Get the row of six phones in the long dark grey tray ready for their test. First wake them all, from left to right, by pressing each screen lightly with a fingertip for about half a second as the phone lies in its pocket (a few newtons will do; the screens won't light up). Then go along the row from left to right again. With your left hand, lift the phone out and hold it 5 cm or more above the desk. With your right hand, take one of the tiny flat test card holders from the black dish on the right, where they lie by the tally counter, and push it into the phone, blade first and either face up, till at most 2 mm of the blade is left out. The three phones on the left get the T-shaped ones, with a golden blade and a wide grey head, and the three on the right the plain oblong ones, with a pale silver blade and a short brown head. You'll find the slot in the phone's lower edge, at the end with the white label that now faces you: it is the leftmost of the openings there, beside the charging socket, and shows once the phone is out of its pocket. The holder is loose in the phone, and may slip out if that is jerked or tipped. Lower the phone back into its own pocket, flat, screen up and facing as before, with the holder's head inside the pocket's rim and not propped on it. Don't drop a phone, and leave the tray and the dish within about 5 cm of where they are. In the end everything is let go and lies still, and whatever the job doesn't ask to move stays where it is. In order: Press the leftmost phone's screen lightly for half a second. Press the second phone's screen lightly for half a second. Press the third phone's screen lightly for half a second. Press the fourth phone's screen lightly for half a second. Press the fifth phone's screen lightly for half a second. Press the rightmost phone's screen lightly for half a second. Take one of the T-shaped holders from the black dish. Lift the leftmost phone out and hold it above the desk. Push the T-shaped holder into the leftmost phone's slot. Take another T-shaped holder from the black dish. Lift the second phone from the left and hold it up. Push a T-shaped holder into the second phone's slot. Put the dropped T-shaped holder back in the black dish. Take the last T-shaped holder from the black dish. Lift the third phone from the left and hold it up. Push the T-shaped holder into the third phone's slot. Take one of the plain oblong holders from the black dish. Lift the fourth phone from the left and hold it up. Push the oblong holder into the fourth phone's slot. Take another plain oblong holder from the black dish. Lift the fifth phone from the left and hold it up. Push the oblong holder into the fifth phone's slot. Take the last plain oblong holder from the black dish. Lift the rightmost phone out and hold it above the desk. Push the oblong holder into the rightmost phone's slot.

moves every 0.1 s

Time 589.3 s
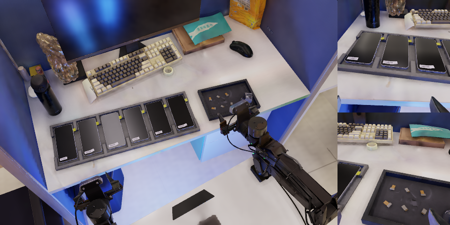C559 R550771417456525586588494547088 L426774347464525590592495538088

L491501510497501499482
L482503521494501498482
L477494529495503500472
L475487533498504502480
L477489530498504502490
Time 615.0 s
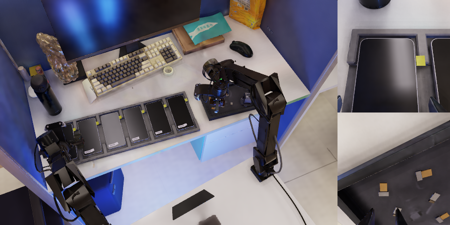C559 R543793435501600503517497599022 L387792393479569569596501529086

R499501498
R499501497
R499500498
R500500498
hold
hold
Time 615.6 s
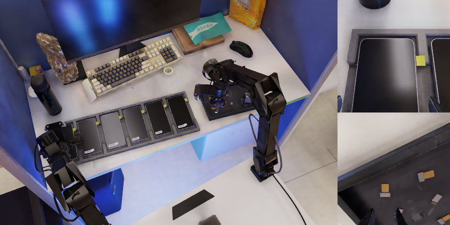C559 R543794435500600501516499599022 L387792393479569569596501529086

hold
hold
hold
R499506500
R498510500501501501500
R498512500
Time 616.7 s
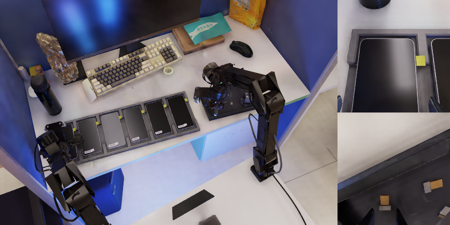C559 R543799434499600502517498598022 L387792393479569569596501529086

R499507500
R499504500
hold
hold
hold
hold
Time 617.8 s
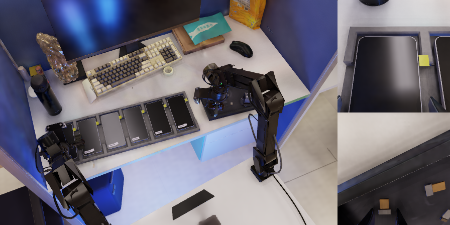C559 R543800434499600502518498598022 L386796394479569569596501529086

L500513500
L500510500
L501508499
L501506499
L501506499
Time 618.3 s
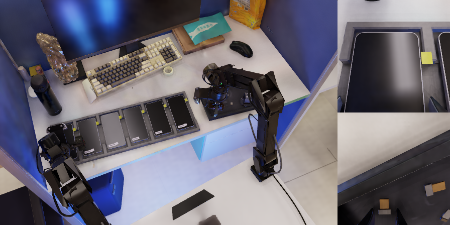C559 R543800434499600502518498598022 L386798394479569570596501529086

L501505500
L501505499
R499500500500500500478 L501505499500500499476
R499500500500500500478 L501505499500500499476
R500500502501500500490 L501504499500500499487
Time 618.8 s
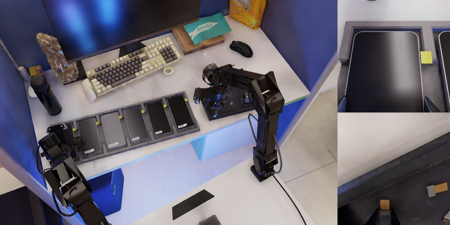C559 R543800434499600501518499598011 L386798394479568570596501529076

R500500502501500500490 L501503500499500499487
R500500502501500500490 L501503500499500499487
R500497502 L501499499
R500494502 L501495499
R500489501 L501488498
R500485501 L501481498
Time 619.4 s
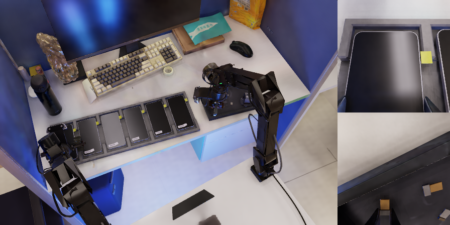C559 R542799435498600503518498598011 L387798393480571568596500529076

R501482498 L500475500
R502481497 L498470503503500502490
R503487496 L498477503503500502490
R503493496 L498486503
R502496496 L498491503
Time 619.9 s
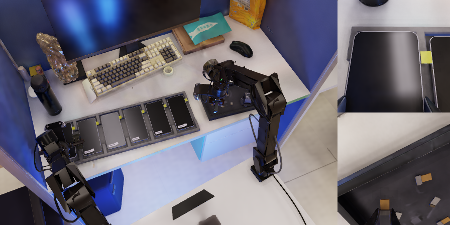C559 R542794435498600503518497598011 L387792392480571568596500529076

R502496497 L498491504
R502496497 L498490504
R502497497 L498491503
R501497498 L498494503
R501498499 L499497502
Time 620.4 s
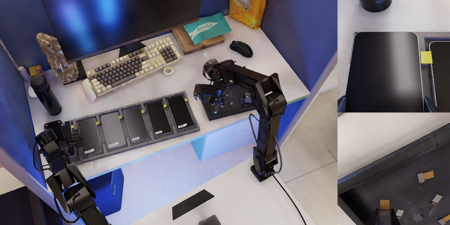C559 R542793434499600502518498598011 L387790393479570569596500529076

hold
hold
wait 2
R493487495496505502490 L510493503498498494490
R486475491491511505490 L519487505496496489490
R487479491492510505490 L518490503496496490490
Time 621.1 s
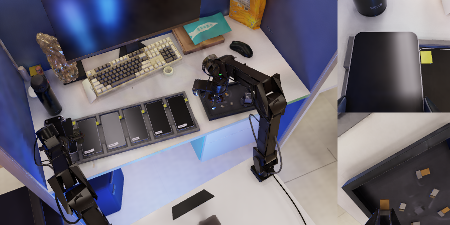C559 R540787434496600498525503597011 L390786395482571568595494531076

R487480487490510505490 L518493501495495489490
R485476485488512506490 L520494500492494487490
R486480488491511506490 L517494500494495489490
R486480487489512505490 L520492501494495488490
R483475486488514506490 L523490501492493486490
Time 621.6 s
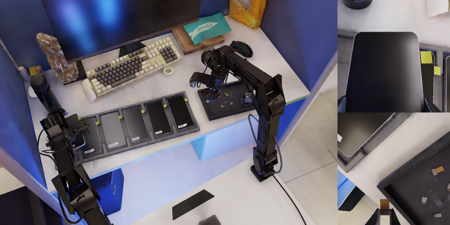C559 R533776429486598487541518590011 L398780397490578561590481539076

R486482489491510506490 L517494500494495489490
R486485487489511506490 L520496499493495488490
R482481487487514506490 L523495499491494485490
R478479485486516508490 L528491503491493483490
R478482484485517508490 L531493503491493482490
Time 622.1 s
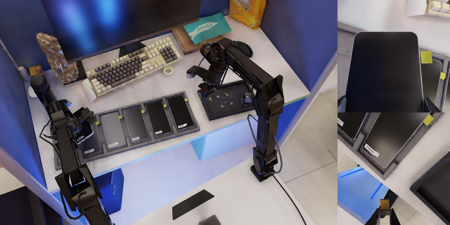C559 R526766424472593476555536575011 L408772401500583555582468548076

R478483484485517509490 L531497501490493481490
R476482485485517509490 L531499501490493481490
R476481485486517509490 L531500501490493481490
R476479485486517509490 L531500501490493482490
R476480486486517510490 L531500501490493482490
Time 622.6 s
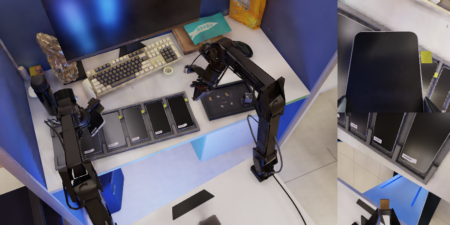C559 R516758418454582467566557549011 L421768405516587547566455560076

R476481487486517510490 L531501501490493481490
R476481488486517509490 L531501501490493481490
R476480488486517509490 L531500501490494481490
R476480488486517510490 L532499502490494481490
R476480489486517510490 L532499502489493481490
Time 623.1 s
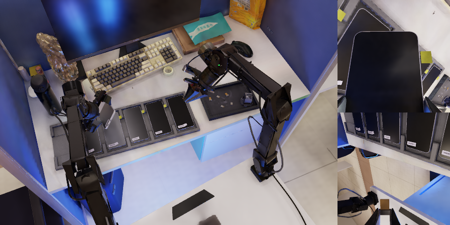C559 R506750412435569467567572517011 L433765408533585542545447572076

R475479489487517510490 L532499501489493481490
R475479490487517510490 L532499501489494481490
R475478490486517511490 L532498501490494481490
R476478491486517510490 L532498501490494480490
R476477491486517510490 L533497501490494480490
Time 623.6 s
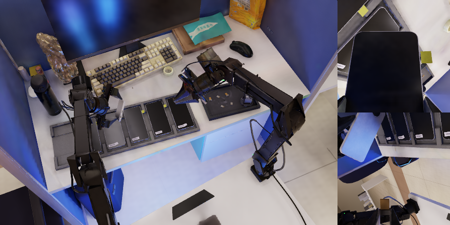C559 R496742405419553475557580484011 L446763412550578538523446581076

R476477491487517510490 L532496502490493480490
R476478493487517510490 L532496503490494481490
R476478494488517510490 L532495504490494481490
R477478494488518510490 L532495504490494480490
R477478494488518510490 L532495504490494480490
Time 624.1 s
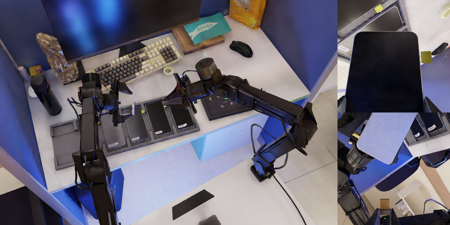C559 R486733400408538489539581455011 L459759415564567537501452588076

R475482499489517509490 L530495504491494481490
R476486503490515508490 L527498502491495483490
R481490504493511507490 L521499500492497486490
R485497507497507504490 L516497499494498489490
R488500509499504503490 L513497498495499490490
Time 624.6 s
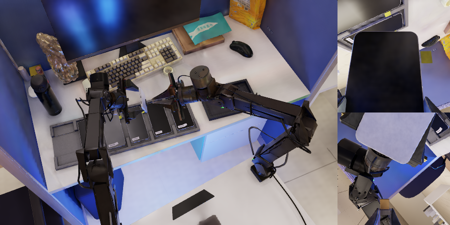C559 R478731400405531501524576440011 L468758418572558537486460590076

R490501509500502502490 L512498497495499492490
R491497507501501503490 L510498496496500493490
R492497505502501503490 L510497496497501494490
R492497504502500503490 L511496496498501495490
R493498503502500503490 L511497495498502496490
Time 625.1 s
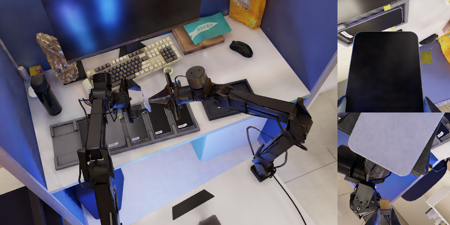C559 R475733402405531502523576439011 L471758419574556538482462591076

R493498502502500503490 L510497495498502497490
R494497502502500503490 L509498495498502497490
R494499503 L508498496498501497490
R495498502 L506498495498501497490
R496497502 L505499495497501498490
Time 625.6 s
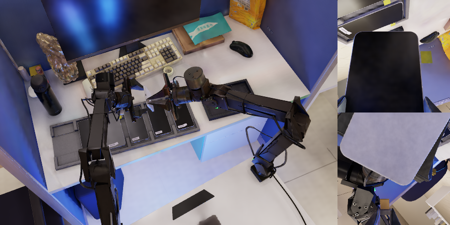C559 R474734402405531502523576440011 L473757419574555538482462591076

R497496502 L503500495497501498490
R497496502 L503500495497501498490
R497496502 L503500495497501498490
R497496502 L503500495498501498490
R498497501 L503500496
R499498501 L503499497
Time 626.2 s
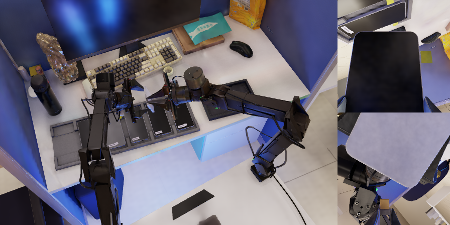C559 R473733402404529502522577441011 L473758418575555537482464591076

L502499498
L501499498
hold
hold
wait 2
R499502500498500501490
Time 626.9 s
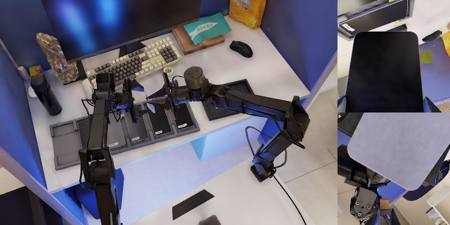C559 R473733402404528502521578441011 L474757418576554536482464592076

R499505501497500502490
R499506501497499502490
R499507500
R500507500
R501506499
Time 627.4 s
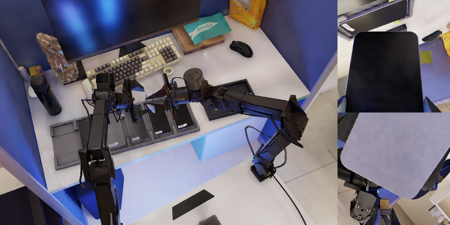C559 R472735403404526502520577439011 L474757418576554536482464592076

R500505499
R500503499
R501503499
R501503499
R501502499
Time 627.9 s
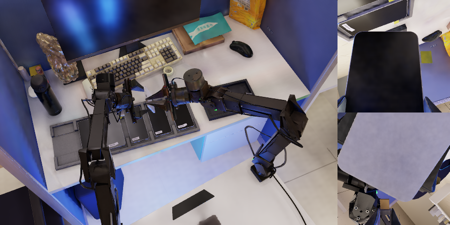C559 R472736403403526501520577439011 L474757418576554536482464592076

hold
hold
hold
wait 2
R500502499
R500504499
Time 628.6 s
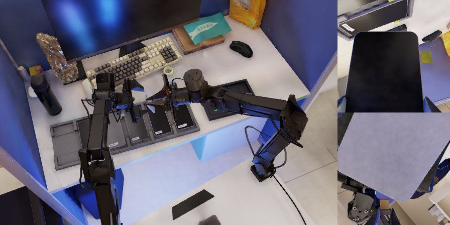C559 R473736403404527501521576438011 L474757418576554536482464592076

R500503500
R500502501
R500503501
R499503500
R498503500
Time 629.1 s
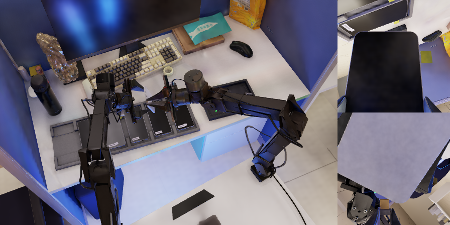C559 R473737402403526500520577439011 L474757418576554536482464592076

R498503500
R498503501
R498503501
R498504501
R497504501
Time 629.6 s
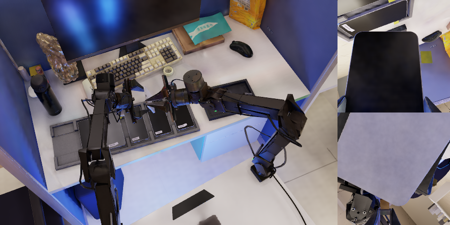C559 R472737403403526500520576439011 L474757418576554536482464592076

R497503500
R497502500
R498502499
R499503498
R501504497498497501490
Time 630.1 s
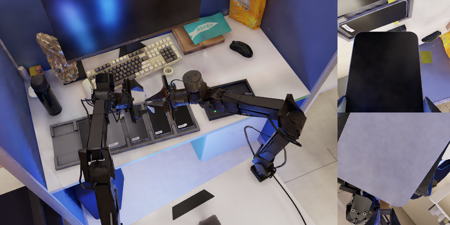C559 R472737403403525501519577439011 L473757418576554536482464592076

R502504496496494503490
R502503495492493504490
R502502496489494503490
R502502496485496502490
R502502497481497501490
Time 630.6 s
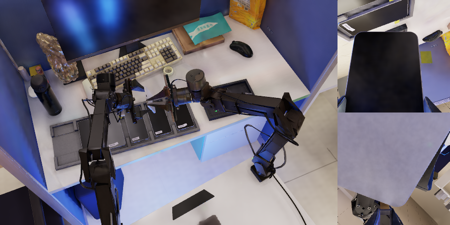C559 R473737403402518492518568429011 L474757418576554536482464592076

R501501498478498500490
R500501499477499499490 L498500501
R500501500478500497490 L498500501
R499502501480501496490
R499503502484501497490
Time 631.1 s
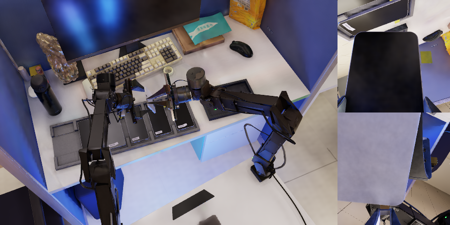C559 R473737404402516488518543411011 L474757418576554536482464592076

R499504503488501497490
R499504502493500498490
R499504503496499499490
R500503502
R500503502
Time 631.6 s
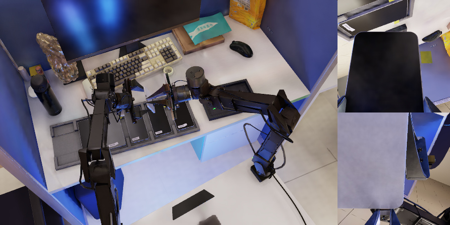C559 R473738405402516486519535408011 L474757418576554536482464592076

R500503502
R500503502
R500503502
R500503502
R500503502
R500503502
R500502501
R500502501
R500502501
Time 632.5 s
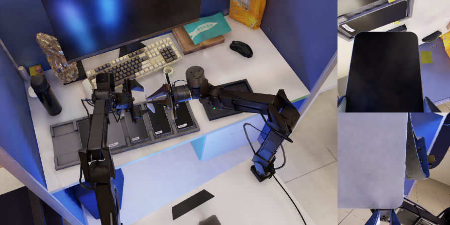C559 R472738405402516486519535408011 L474757418576555536482464592076

R500502501
R500502501
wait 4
R500500500
R500498500
R500498500500501500515
R500498500500501500515
R500498500501500500511
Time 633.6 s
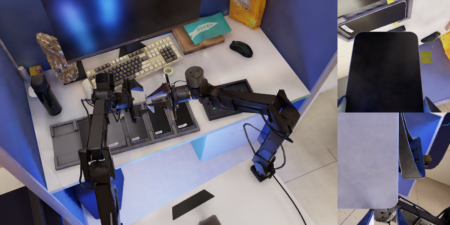C559 R472739404403517485520534408023 L473757418575555537481464591076

R500497503 L502499498
R500497503 L502499498
R500497503 L502500498
R500497503 L502500498
R499493501 L502499499
R498488498 L502500499
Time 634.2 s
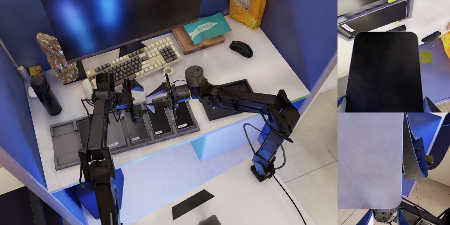C559 R472738405402517487519534408024 L474757418576554536481465592076

R498488496500500502500
R498488492500498502500
R498489490500496502500 L497502501
R498490491500496503500 L497502501
R499490490500496503500 L497502501
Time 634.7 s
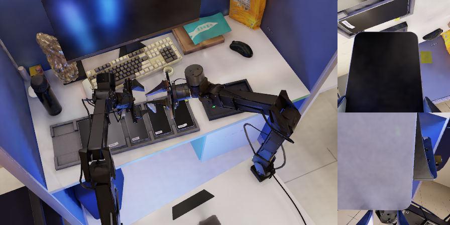C559 R472737406402518490516533407024 L475757418577553535482465592076

R499490490501495503500 L497502501
R499491490501495503476 L497502501
R499490490501495503476 L497502501
R499491494501497503489 L498502501
R500492495501498503490 L499502501
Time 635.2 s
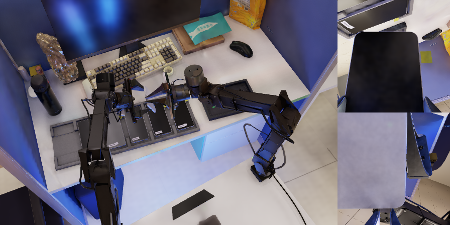C559 R472736405402518488518533407011 L474757418577553536482464592076

R500492496501498503490 L499502500
R500494497501498502490 L499502500
R500503500
R500509502
R500510502
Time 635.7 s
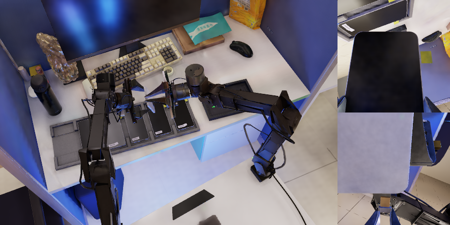C559 R472734403402514485519535408011 L474757418575555536482464592076

R501513502
R501513503
R501511503
R500510503
R500508502
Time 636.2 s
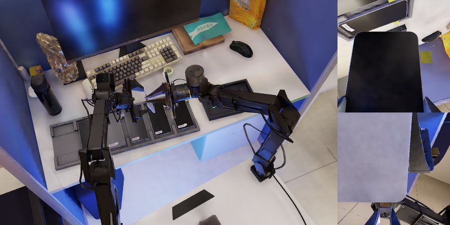C559 R472736404402514485519535408011 L474757418575555536482464592076

R500508501
R500507501
R501507501
R501507501
R500507501
R500505501
R500504501
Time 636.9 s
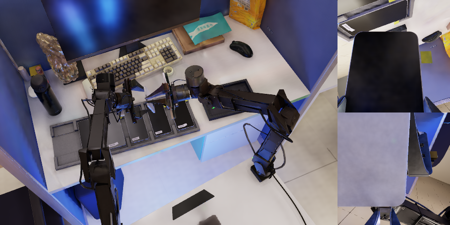C559 R472737404402515485519534408011 L474757418576555536482465592076

R500503501
R500503500
R500502500
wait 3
R500499499
R500498499
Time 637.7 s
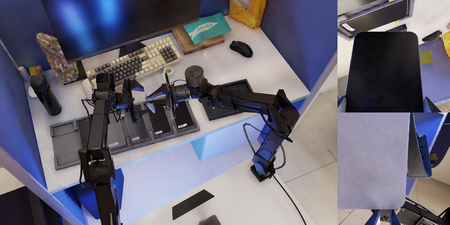C559 R472738405402516486519534408011 L474757418576554536482465592076

R500498500500500500515
R500498500500500500515
R500498500500500500511
R500496500
R500496500
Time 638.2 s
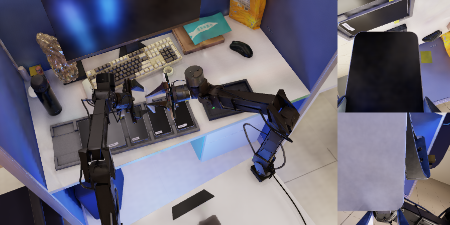C559 R472738404402516485519533408024 L474757418576554536482465592076

R500497500
R500497500
R500493499
R501490498
R500490497
R499493496
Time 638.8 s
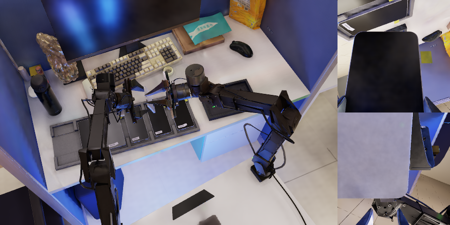C559 R472735404402516486519534408024 L474757418576554536482465592076

R499497497
R499498498
hold
hold
R500500499500500500476
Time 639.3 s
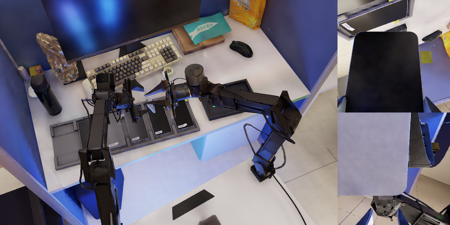C559 R472734403402516486519534408018 L474757418576554536482465592076

R500499499500500500476
R500500500500500500489
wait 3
R500503501
R500506502
R500508503
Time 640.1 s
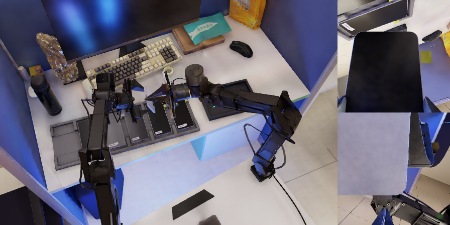C559 R472734403402516486519535408000 L474757418576554536482465592076

R500509503
R501509503
R501506501
R500505501
R500505500
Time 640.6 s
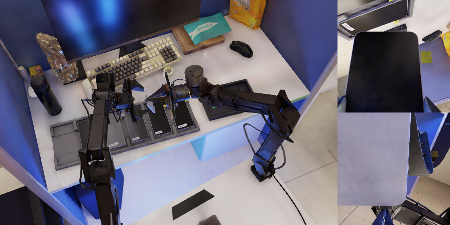C559 R472736404402516486519534408000 L474757418576554536482465592076

R501505500
R501504500
R501504500
R500504500
R500505500
R500504500
